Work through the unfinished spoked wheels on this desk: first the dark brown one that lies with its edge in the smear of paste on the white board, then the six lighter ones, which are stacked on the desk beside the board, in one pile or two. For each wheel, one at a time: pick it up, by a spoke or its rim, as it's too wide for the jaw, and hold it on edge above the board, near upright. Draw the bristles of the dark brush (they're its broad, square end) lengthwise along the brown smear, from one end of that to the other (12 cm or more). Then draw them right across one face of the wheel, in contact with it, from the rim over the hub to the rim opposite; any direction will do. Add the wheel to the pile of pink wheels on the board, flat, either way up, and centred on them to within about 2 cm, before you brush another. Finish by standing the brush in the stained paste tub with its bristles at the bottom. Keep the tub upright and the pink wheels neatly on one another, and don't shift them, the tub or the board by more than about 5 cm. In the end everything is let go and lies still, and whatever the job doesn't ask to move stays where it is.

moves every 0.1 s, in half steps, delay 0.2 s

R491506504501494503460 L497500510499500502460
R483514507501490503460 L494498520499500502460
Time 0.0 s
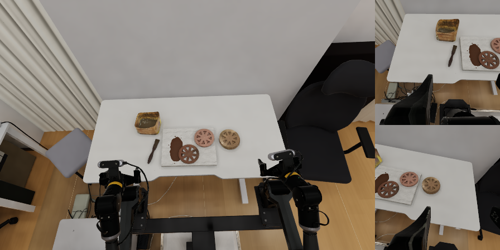C559 R576701327490564576598493518100 L423704317492570571600504508100

R460528515498478508460 L488498545497498505467
R442538524496468512460 L481498567497498510486
R450528522497472510470 L484498557498500508495
R453528521489476508487 L481502562500500509500
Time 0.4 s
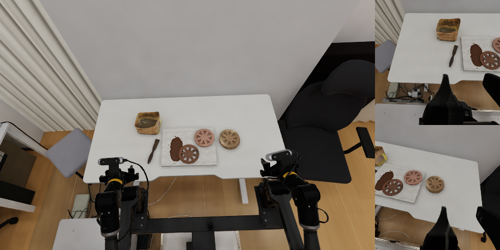C559 R573704328483565574597496525043 L422704321490571569600506508055

R452532522483476507500 L478508572499500511500
R453532521483478507500 L481510571497502510500
R453532521478478507500 L481516576498504512500
R451532520474480507500 L478522577498504512500
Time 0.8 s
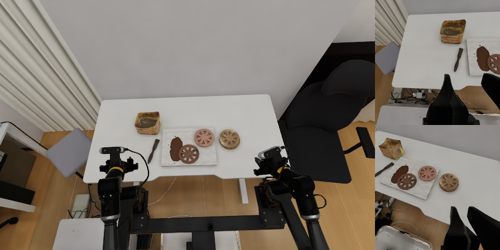C559 R564711331468570564591504541022 L419706332486573567599511508052

R457528518477484506500 L482522569498504512500
R454532519475484505500 L482530569497506510500
R449536521471484503500 L483538572497506510500
R453534521473486504500 L486536565498508508500
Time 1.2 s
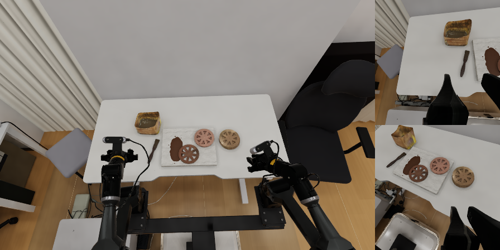C559 R557716333461578548586513549022 L415710343483574565598518505052

R448536522476486503500 L492540559499508506500
R440538528476486503500 L491546556498510508500
R436538532476486503500 L492550554498510508500
R434540536481488501500 L493552548499510506500
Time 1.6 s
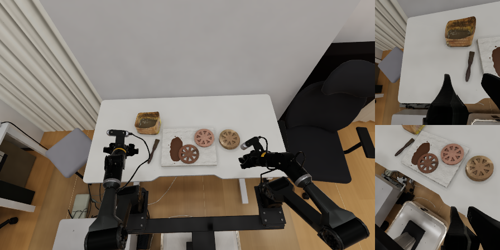C559 R549724335457585529582523553022 L413718352483576563598522500052

R432542535486490502500 L497554544498510504500
R430546535488492501500 L499556540498512504500
R448532530493494501500 L499540531498510504500
R448534530498496499500 L500542525499510502500
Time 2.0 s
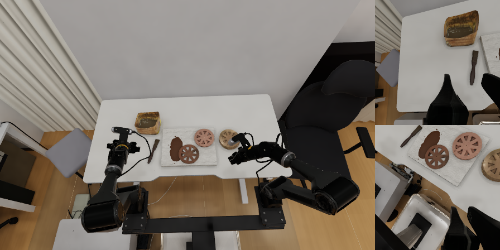C559 R539731339455588516578529555022 L413726358484577562597524495052

R441538530501494498500 L503550524499510502500
R433546533 L505562525498512499500
R449534528503496499500 L505546521500510500500
R449536528505498498500 L509546514501510498500
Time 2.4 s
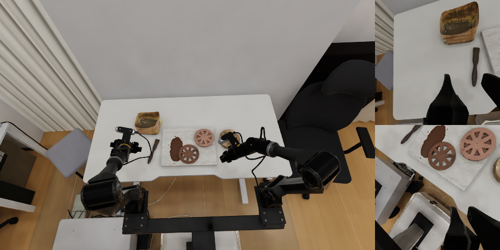C559 R530738343456589511577530556022 L413735362487579560596524489052

R443540531506498497500 L512552511500510496500
R435548534509498496500 L515562510498512495500
R451536529509498496500 L511548508499510497500
R451536529512498495500 L516546504500508496500
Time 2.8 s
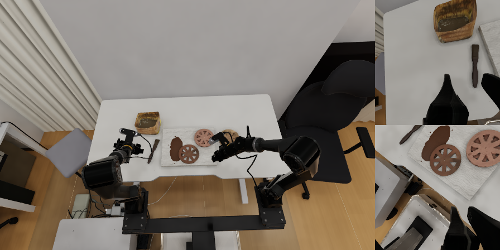C559 R521745346458590511576528558022 L414744364492580559596522483052

R444542529514500494500 L519552499501508494500
R435548534516498495500 L521560495500508491500
R451536529513500496500 L515546497500506491500
R451536529513502496500 L518542491500506491500
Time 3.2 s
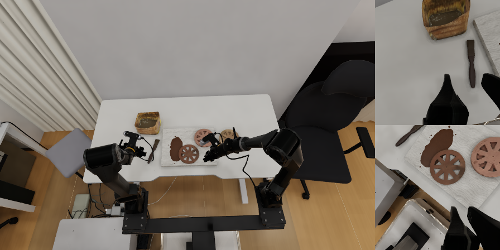C559 R513752350461591516576522561022 L417753364498581558596519477052

R446542530516502495500 L525548486501506489500
R438550533520502492500 L531554480500508487500
R452538527516502495500 L524540485501506489500
R457538527516504495500 L524540483502504488500
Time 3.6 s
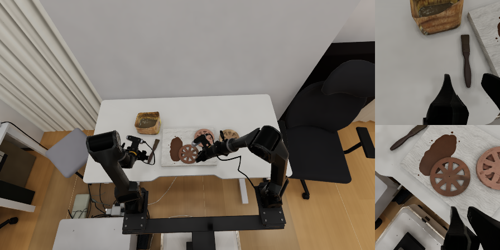C559 R504760354463590523577515562022 L421762362504582557596513474052

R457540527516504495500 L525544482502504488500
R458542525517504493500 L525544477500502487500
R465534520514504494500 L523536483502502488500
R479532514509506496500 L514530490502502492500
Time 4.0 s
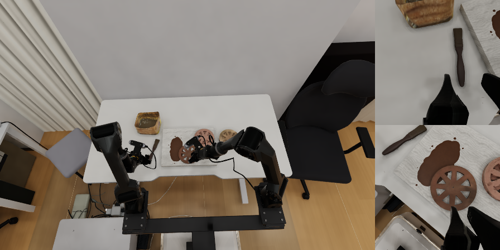C559 R495768359467589532578506562022 L425771359512582556596505472052

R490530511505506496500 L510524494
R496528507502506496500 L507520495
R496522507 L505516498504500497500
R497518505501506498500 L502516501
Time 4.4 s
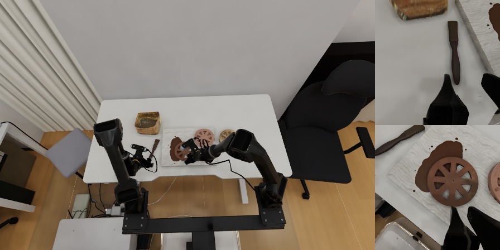C559 R493773360470589535579503561022 L427775357516581556596501472052

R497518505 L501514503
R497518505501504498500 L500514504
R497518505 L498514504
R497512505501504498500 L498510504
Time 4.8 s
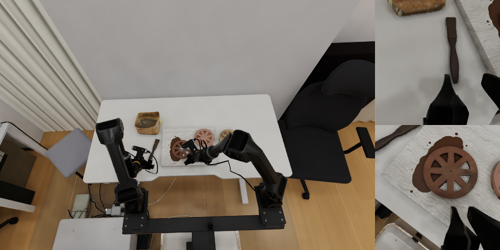C559 R492776360472589536581502559022 L428778356517581556596500472052

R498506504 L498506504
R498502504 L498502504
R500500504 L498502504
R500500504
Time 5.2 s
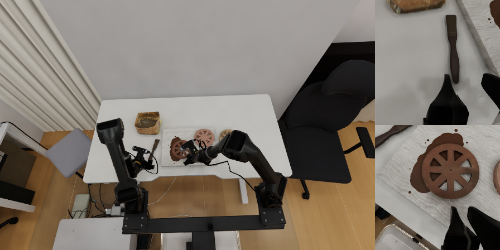C559 R492778360473590536582502557022 L428779356517581556596500471052

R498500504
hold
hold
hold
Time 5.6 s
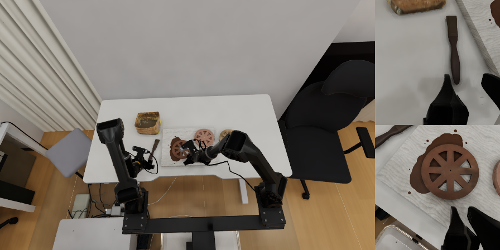C559 R492778361473589536582501557022 L428779356517581556596500471052

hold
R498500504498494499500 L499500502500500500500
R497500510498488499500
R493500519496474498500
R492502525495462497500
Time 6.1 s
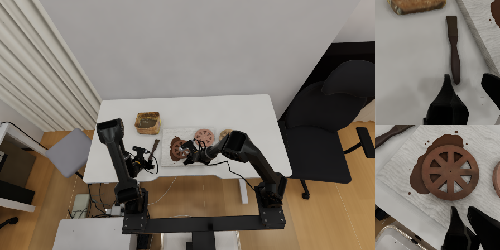C559 R492778361473589536581500559022 L428779356517581556596500471052

R490502528496452495500
R488502528496448495500
R487502525497446496500
R489502526499444497500
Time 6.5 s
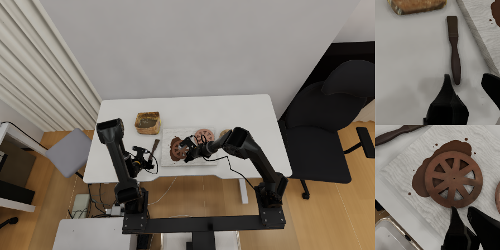C559 R490778366468590530568501573022 L428779357517581557596500471052

R491502522500446500500
R493500519502452501500
R494500512499462502500
R495506506498472504500
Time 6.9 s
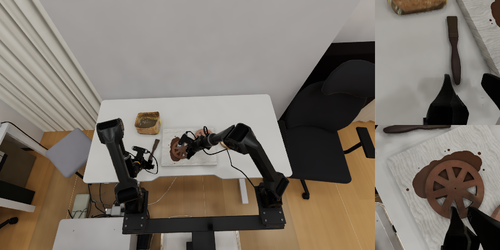C559 R487778371462590520544498590022 L428779357517581557596500471052

R495512502496478503500
R497516501496478500500
R496516500495482502500
R498510499495484502500
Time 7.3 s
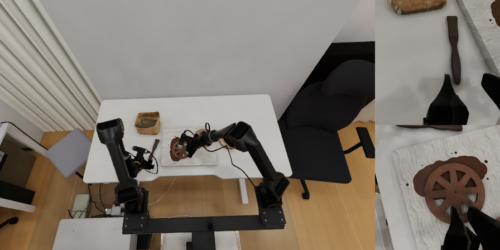C559 R486779373458590515529498596022 L428779356517581556596500471052

R502506496496490500500
R500502496496494500500
R500500496
R501500494
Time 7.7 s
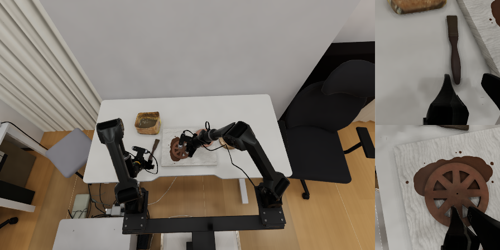C559 R486781374457590511523498597022 L428779356517581556596500471052

R503500495
R502500496
hold
hold
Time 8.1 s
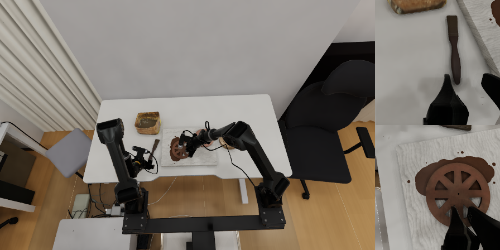C559 R486781373457590510521500598022 L428779356517581556596500471052

hold
hold
R504506502 L502512510500500500488
R507516504 L504524522500500500488
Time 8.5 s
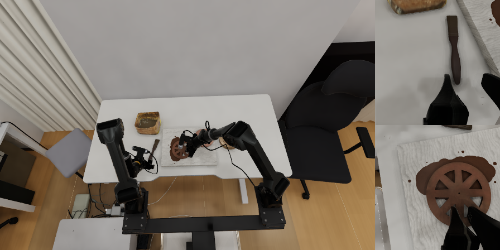C559 R486781373457590509521500598022 L428779356517581556596500471052

R505522503499498497500 L506534528500500500494
R501522503 L508540524
R499518502 L509538518
R500514500 L507532513
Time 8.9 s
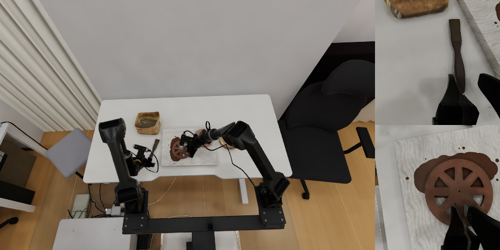C559 R486784374458590508521500598022 L428783362517580558596501471041

R501510498 L506524505
R500504500 L505520503
L505520503
L505522503
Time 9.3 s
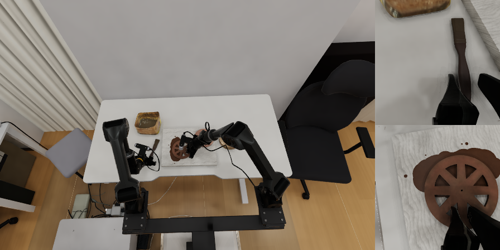C559 R487786373458591508520501598022 L428786364517580558596501471041

L505522503
L505522503
L505518503
L505514498
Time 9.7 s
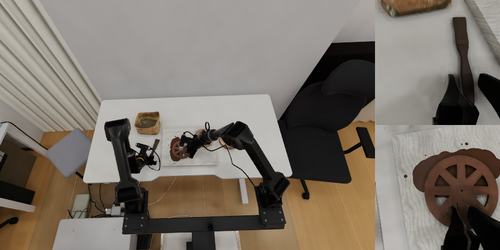C559 R487786373458590508520501598022 L429789366517580558596501471041

L505510496
L504510493
L504508493
L504508493
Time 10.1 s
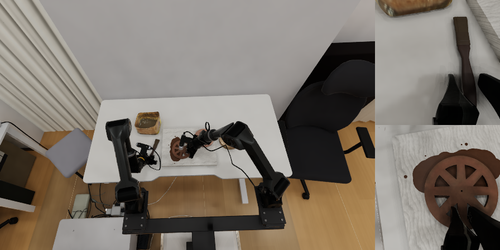C559 R486786373458590508520501598022 L429790367517580558596501471041

L504508493
L501506494
L501504498
L500500500
hold
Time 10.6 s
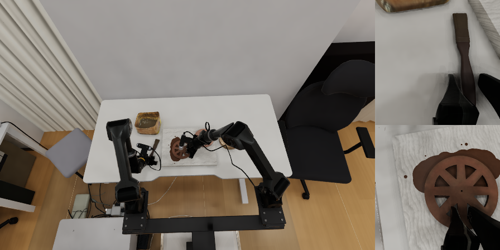C559 R486786373458590508520501598022 L429791366517581556596500471041

hold
R500502500500498500478 L500500500501498498460
R500500500500498500478 L500500500501500498460
R500500500500498500486 L500500500500500500475
R500500500500500500486 L500500500502500501481
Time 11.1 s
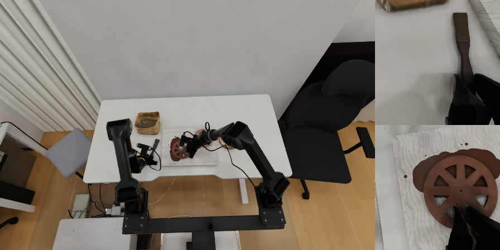C559 R486786374458590508520501598015 L429791366517581556596500471022

R499500502500500500486 L500500500502500501481
L500500500500500500481
R500486500497502501490 L500496500
R503472499496504503490 L500492500
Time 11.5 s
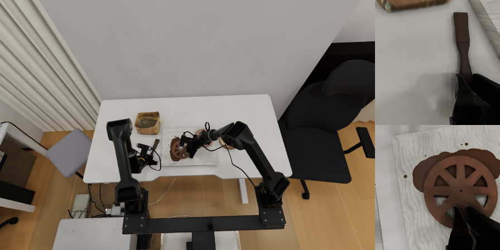C559 R486786374458590508520501598015 L429791366517581557596500472020

R506464497487512507490 L500482500
R510460494478520511490 L501472498
R511462488469528511490 L504458500499502502490
R512462486464532513490 L510450498496506503490
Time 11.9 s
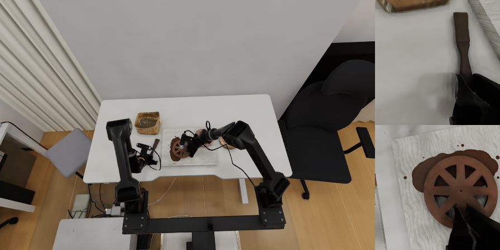C559 R488783374457590506525505597015 L429789366516581557596500472020

R512462486464534513490 L520452501492512507490
R512462486464532513490 L524458501488514510490
R512462486461534514490 L529464501486516510490
R511462483461534514490 L528468503486516510490
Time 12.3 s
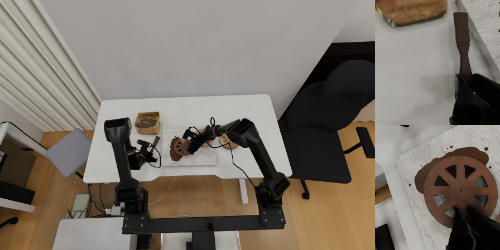C559 R490779373453588500540522589015 L431782367517582555594502467020

R511462483461534514490 L529470509486514513490
R510460485461532514490 L531468514486514513490
R510460485460530513490 L531468514485512512490
R510460485460530513490 L531466514485510512490
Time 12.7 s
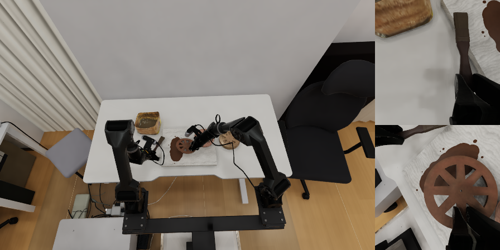C559 R493775372447585492554541573015 L436777367516587546590506457020

R510460485460530513490 L532468512483508511490
R508460484460530513490 L532468512481506510490
R508458484458530512490 L532470512481506510490
R510458485458530512490 L532470512479504509490
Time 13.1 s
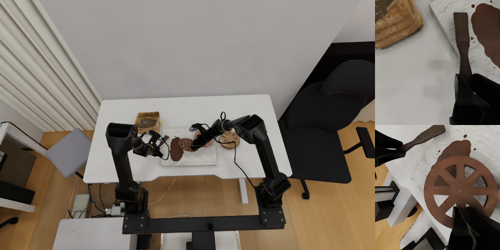C559 R495770371440579484564559549015 L442772370512593535586508450020

R510458485458528512490 L532472512479502509490
R510458485458528512490 L533472510477502509490
R510458485458528512490 L531474509477500509490
R508456484456528511490 L529474509477502509490
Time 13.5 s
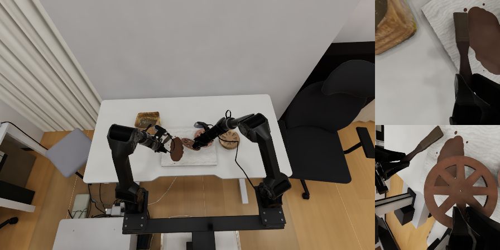C559 R498766369434572479568570523015 L447769372507597523585506448020

R508456484456526511490 L528476508477500509490
R508456484456526511490 L527482505476498508490
R510456485455524513490 L522488500476496508490
R510458485458522512490 L521490499478496507490
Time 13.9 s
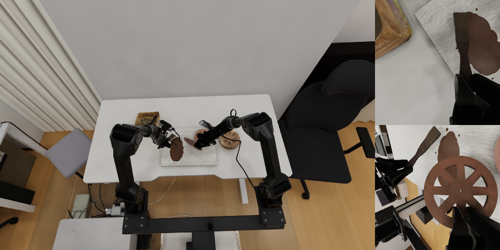C559 R500762368428565475567574499015 L451766375503599514584505446020

R505464487469516511490 L513492498484496505490
R502468488472514510490 L511492497489498503490
R502468488473512508490 L508494497492498503490
R504466488472512510490 L508494497492498503490
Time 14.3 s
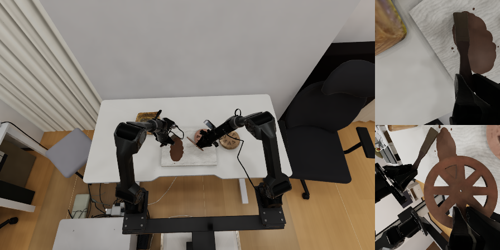C559 R502758367423557472563574476015 L454764375500600504585502447020

R504470488477510509490 L507494499493498501490
R504470488477510509490 L505494498493498501490
R504470488475510509490 L505494498495498502490
R501470489477508509490 L504496497
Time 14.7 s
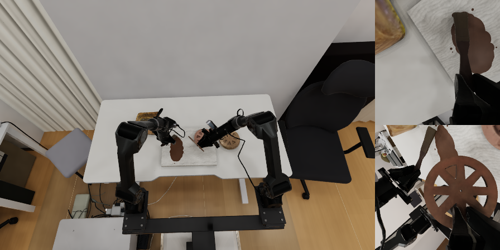C559 R503756367420552471560571463015 L455764376499600501585501448020

R498476490486504506490 L504496497
R497482492493502505490 L504496497
R497484492495500504490 L501496498
R497484492495500504490
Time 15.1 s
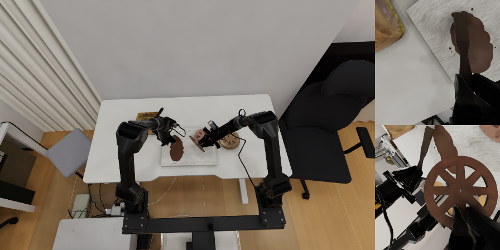C559 R504754366418549471557569454015 L456764376499600499586501448020

R496484491497500505490
R497486494
R497490496
R498494499
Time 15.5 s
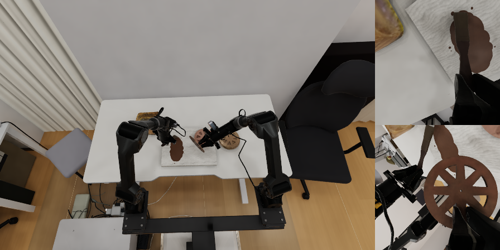C559 R503753365417547470556568453015 L456764375498600499586501448020

hold
hold
hold
hold
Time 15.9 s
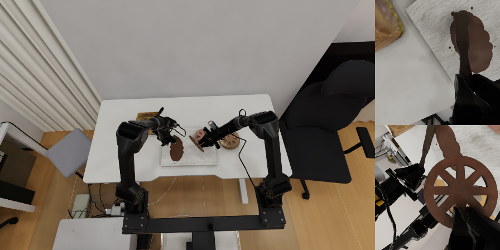C559 R503752365417546470555569453015 L456764375498600499586501448020

L503506499
L505516498
L507526499500498500490
L508536497501498503490
L506528476
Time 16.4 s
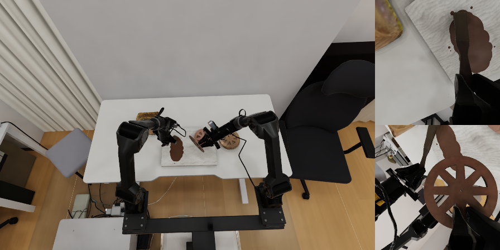C559 R503752365417546470555569453015 L456765375498600498586501449020

L503518452
L497512428
L495508414
L494506425
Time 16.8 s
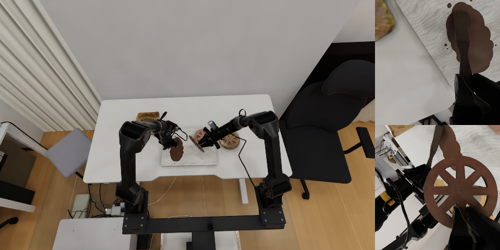C559 R503752365417546470555569453015 L458768370498600498587501450020

L494504425500502500490
L493504422
L494504429
L497504428
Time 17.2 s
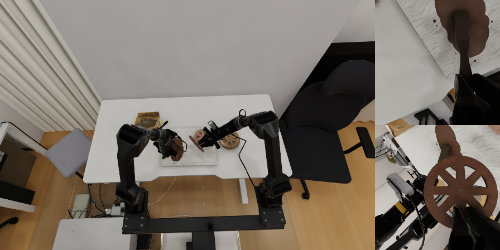C559 R503752365417546470555569453015 L457768355497600498587501450020

L497502424
L496502430
L497502428501500498490
L497502424
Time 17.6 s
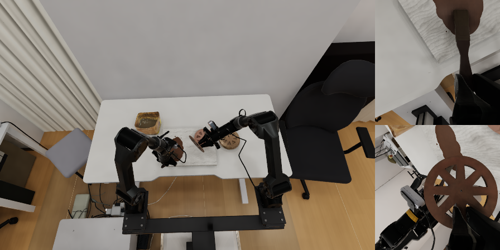C559 R503752365417546470555569453015 L456769343496600498587502450020

L498502436
L509484469503506495490
L523464499505512491490
L540468528509522487490
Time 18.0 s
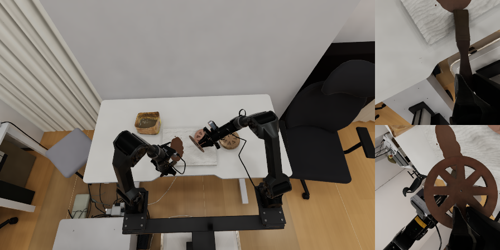C559 R503752365417546470555569453015 L456768334497600498587502450020

L551482545513528484490
L542494540511524488490
L547498547514526487490
L548504550513526489490
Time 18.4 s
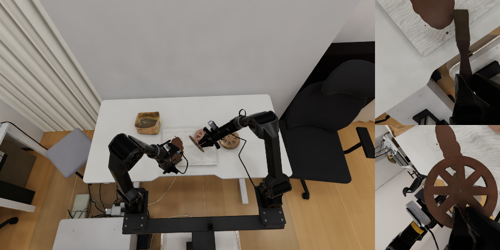C559 R503752365417546470555569453015 L462764338503600503580499441020

L544504545513522489490
L539502543512518490490
L531500536511516492490
L528498533510514494490
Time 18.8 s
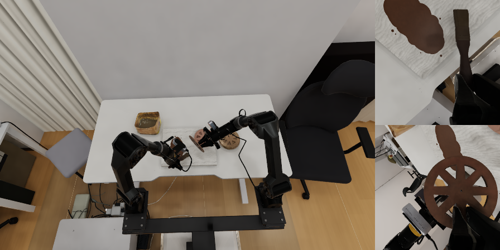C559 R503752365417546470555569453015 L470764345511599509571499429020

L524500528508512493490
L517500520506506497490
L517490520505504496490
L522480523
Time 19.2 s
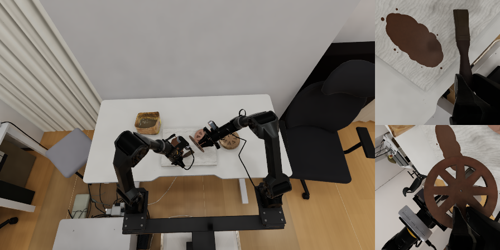C559 R503752365417546470555569453015 L474764349514598511566499425020

L516482517
L507490508
L502496501
hold
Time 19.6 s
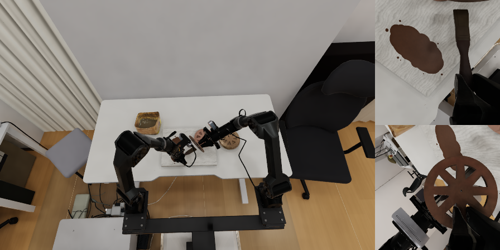C559 R503752365417546470555569453015 L477762352515598513566499425020

L501496503
L501496503
hold
hold
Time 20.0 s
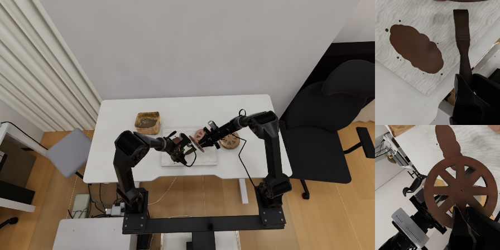C559 R503752365417546470555569453015 L477762352515598512565499424020

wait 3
L503500504
L508498506
L514496512
L516496513
